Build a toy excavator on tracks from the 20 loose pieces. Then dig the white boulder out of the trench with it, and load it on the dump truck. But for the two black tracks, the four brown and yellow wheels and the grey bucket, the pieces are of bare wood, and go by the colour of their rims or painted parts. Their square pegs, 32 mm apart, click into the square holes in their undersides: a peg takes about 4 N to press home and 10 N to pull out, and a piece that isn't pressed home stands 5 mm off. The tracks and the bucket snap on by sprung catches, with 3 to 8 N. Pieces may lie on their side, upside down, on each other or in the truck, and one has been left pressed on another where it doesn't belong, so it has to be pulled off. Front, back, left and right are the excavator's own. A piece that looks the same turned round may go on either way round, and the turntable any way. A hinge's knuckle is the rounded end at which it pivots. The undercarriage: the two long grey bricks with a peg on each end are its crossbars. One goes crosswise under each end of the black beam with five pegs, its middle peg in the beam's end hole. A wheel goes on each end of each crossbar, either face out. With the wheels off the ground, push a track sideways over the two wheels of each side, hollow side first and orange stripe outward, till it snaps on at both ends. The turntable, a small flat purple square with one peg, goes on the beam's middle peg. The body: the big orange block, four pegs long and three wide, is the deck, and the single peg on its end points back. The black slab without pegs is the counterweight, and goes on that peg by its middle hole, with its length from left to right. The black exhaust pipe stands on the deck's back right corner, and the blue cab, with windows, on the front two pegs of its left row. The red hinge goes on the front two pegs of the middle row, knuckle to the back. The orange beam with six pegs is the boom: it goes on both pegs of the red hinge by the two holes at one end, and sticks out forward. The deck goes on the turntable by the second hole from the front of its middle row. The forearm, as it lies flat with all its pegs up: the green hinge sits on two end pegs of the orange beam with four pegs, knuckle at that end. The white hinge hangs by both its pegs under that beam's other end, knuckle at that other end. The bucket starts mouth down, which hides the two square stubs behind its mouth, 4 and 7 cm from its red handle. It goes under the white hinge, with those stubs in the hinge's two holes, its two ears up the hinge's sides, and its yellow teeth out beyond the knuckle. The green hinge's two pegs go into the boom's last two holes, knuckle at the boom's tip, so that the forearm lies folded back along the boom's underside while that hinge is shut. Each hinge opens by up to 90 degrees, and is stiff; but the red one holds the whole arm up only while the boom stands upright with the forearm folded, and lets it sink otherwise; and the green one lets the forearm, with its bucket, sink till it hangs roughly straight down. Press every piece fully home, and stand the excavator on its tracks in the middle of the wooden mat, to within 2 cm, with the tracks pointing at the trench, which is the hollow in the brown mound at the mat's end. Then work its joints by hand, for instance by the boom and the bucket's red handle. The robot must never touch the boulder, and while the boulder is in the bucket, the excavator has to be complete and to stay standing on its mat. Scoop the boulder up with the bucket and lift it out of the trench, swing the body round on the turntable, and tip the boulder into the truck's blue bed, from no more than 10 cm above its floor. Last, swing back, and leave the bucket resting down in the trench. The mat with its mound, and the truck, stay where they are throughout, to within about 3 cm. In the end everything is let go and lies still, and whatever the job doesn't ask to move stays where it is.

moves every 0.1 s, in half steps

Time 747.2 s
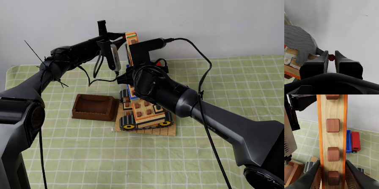C557 R492631356485569571597499522031 L480628394575523562489412546012

L500498500499500498516
L500498500498500501516
L500500500498500501508
L498506501
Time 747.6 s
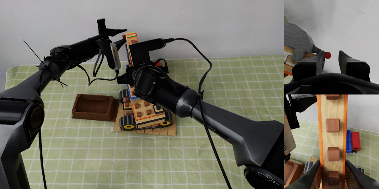C557 R492631356485569571597499522031 L481627394575522562488412546026

L498510501
L498510501
L496508497
L491504495
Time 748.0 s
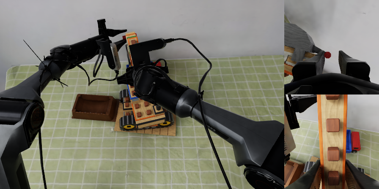C557 R492632356485569571597499522031 L481627394575523562489412546026

L486502489
L479500483
L472498478
L467496476
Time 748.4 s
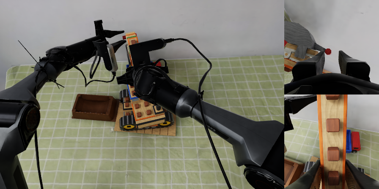C557 R492632356485569571597499522031 L478626391575523562489412547026

L460496472
L458496471500498500500
L456494485497490493500
L459490502491480486500
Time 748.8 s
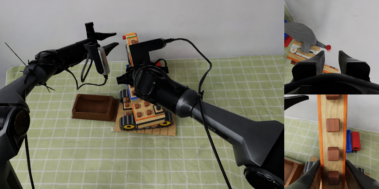C557 R492632356485569571597499522031 L472625388574523563487413547026

L460486519486472480500
L459486530482466475500
L455490536478462473500
L455496536478462471500
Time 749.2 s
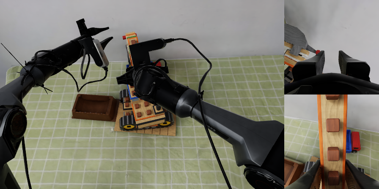C557 R492632356485569571597499522031 L466621392565519573468420550026

L456500534478462471500
L457502531478462471500
L457504527478464471500
L460504523477464469500
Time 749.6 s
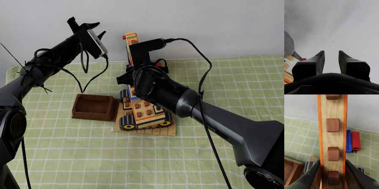C557 R492632356485569571597499522031 L459621397552519583446432549026

L460508519477466469500
L461510516477466469500
L460514514478466468500
L461516511478468466500
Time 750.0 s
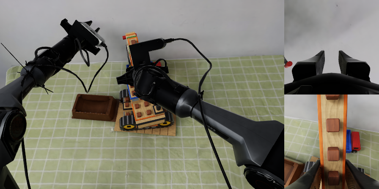C557 R492632356485569571597499522031 L453621400539521590427448544026

L464518508476468467500
L465520505476468467500
L466522503476468467500
L467524500478470466500
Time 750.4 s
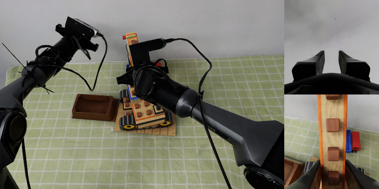C557 R492632356485569571597499522031 L447623402527526593412467535026

L468526497476470467500
L469528495476470467500
L472530491476470467500
L473530489478470466500
